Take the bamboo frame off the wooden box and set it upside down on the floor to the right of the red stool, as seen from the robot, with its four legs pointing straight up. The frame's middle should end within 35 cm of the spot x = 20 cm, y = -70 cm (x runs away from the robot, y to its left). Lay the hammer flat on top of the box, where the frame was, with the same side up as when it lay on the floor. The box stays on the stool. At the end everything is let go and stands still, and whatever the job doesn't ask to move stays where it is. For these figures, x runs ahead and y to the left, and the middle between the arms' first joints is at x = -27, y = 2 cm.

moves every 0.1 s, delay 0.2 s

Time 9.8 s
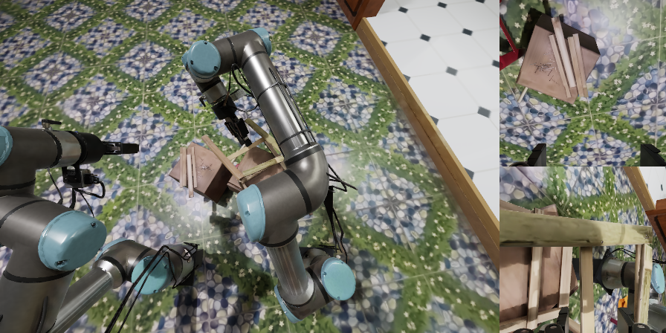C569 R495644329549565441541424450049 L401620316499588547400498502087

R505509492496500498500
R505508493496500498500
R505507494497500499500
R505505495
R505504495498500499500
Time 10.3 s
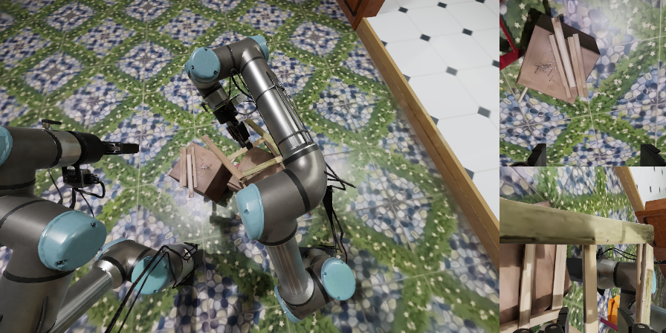C569 R496647327551560438538420454049 L401620316499588547400498502087

R504504496
R504503496
R504503496498500499500
R503503497
R503502497
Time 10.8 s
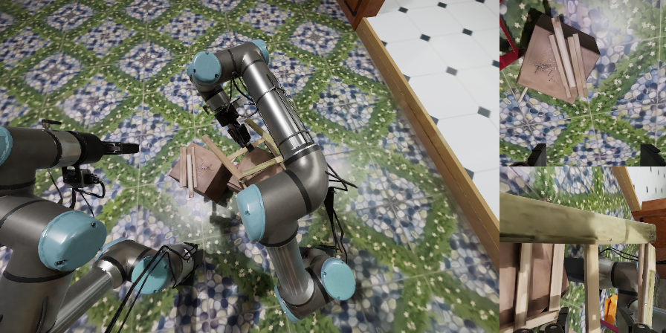C569 R497649326552558437537418456049 L401620316499588547400498502087

R503502497
R503502497499500499500
R503502497
R503502497
R503502497499500499500
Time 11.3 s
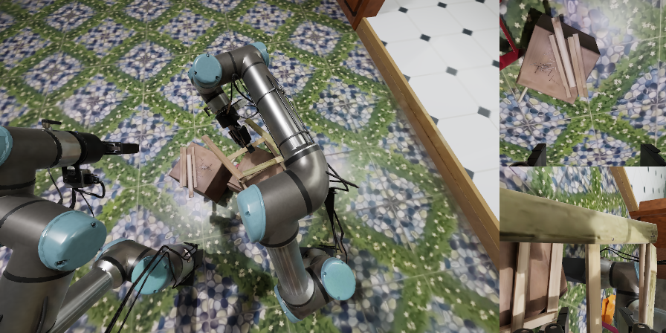C569 R498650325552556436537417457049 L401620316499588547400498502087

R503502497
R503502498
R503501498499500499500
R502501498
R502500498
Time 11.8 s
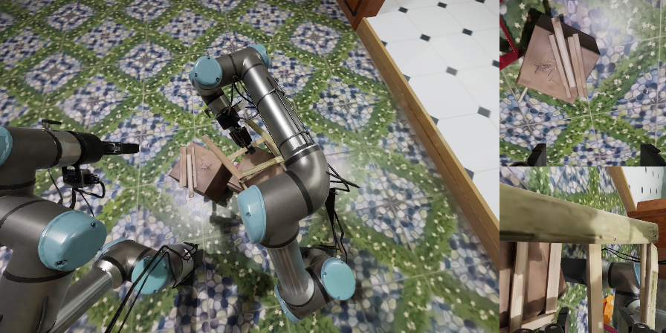C569 R498651324553555436536417458049 L401620316499588547400498502087

hold
hold
hold
hold
hold
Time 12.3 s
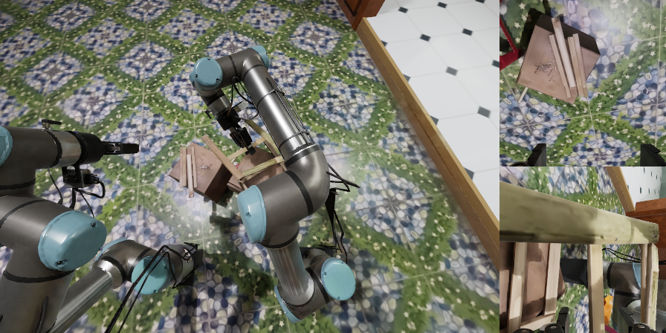C569 R499651324553555435535416458049 L401620316499588547400498502087

R500499500500500500460
R500500500500500500460
R500500501500500500460
hold
R500500501500500500465
R500500501500500501480
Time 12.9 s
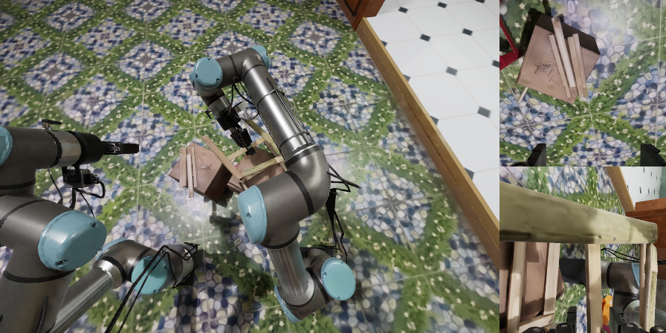C569 R499651324553554435535416458027 L401620316499588547400498502087

R500501501500500501484
R500501500500500500484
R500501500500500500484
hold
hold
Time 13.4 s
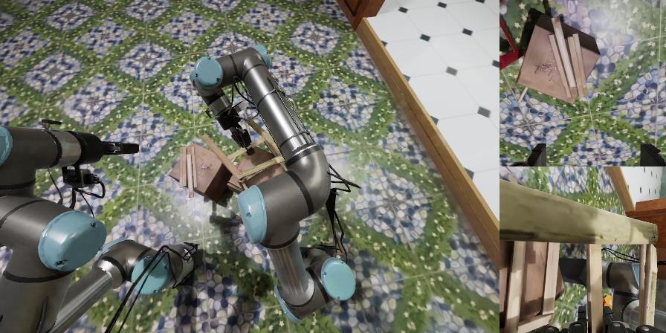C569 R499651324553555435536416459016 L401620316499588547400498502087

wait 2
R501495497
R503490494
R505485492
R507481489
R508479488
R508478488
R508477488
R508477488
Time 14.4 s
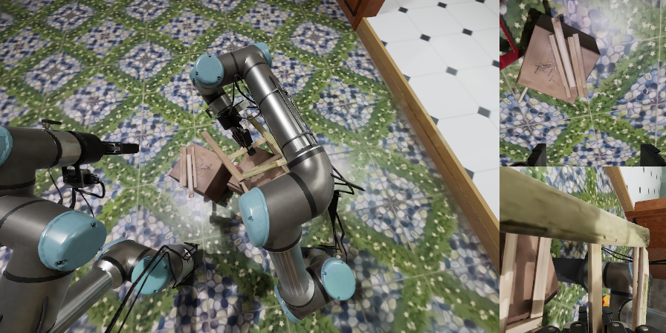C569 R500647322553555435536416458014 L401620316499588547400498502087

R508477487
R508477487
R508477487
R508477488
R508477488
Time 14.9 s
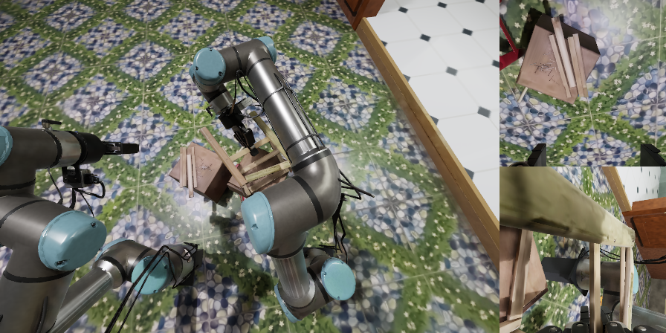C569 R502641319553555435535416458011 L401620316499588547400498502087

R508477488499500500490
R508477488500500500491
R508477488500500500493
R508477487500500500493
R508477487500499500493
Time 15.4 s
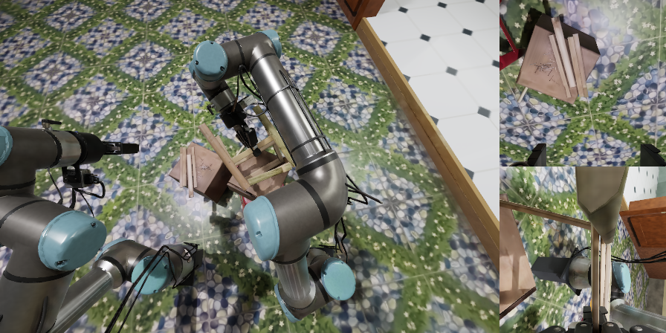C569 R505634315553555435535416459006 L401620316499588547400498502087

R506482490
R504487493
R503492496
R501495497
R501496498
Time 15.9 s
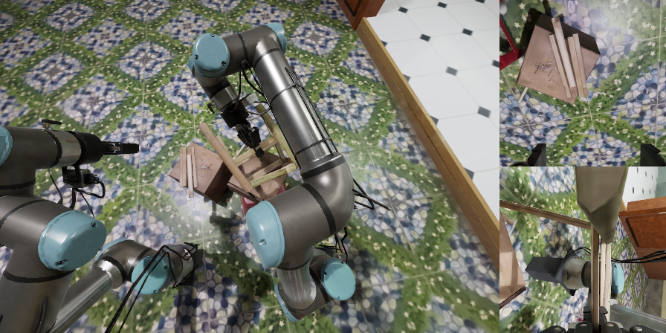C569 R507629312553555435536416459006 L401620316499588547400498502087

R501497498
R500498499
hold
hold
hold
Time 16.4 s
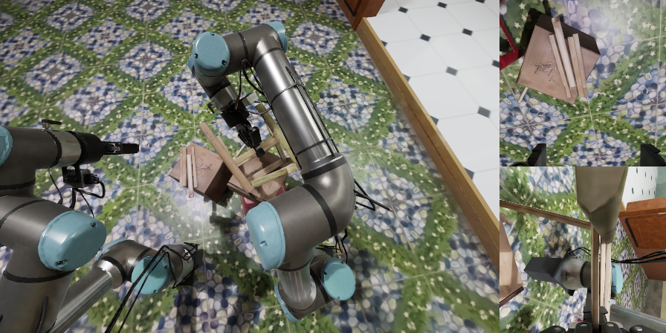C569 R507628312554555436536416459006 L401620316499588547400498502087

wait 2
R505501503502503501493
R517502511508511502493
R535503523517522503493
R555504535526534503493
R573504544534544503493
R585502548538551503493
R589500547539553502493
